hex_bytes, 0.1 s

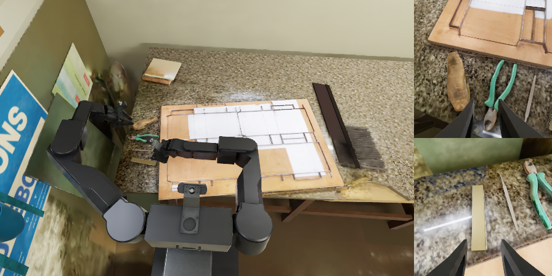R -241 1003 575, -71 69 15, 22 1 97, 38. L -374 950 743, 67 70 23, 32 1 -95, 27. Camera 1088, 2 83 56, 100 -2 0

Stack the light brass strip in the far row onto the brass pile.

8028277C67F48077FF9FB800800800800800800B7B
